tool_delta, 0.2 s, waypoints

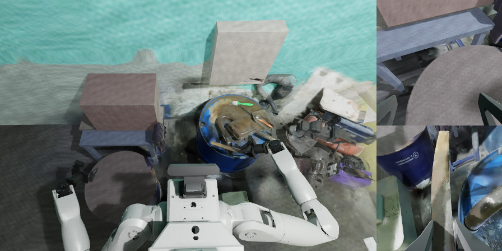R 358 1216 521, -82 56 15, 30 19 94, 23. L -564 1245 411, 27 57 77, 94 0 -33, 89. Camera 1438, 2 87 50, 100 -2 0

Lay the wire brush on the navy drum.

R547465545500500500477 L500500500500500500500
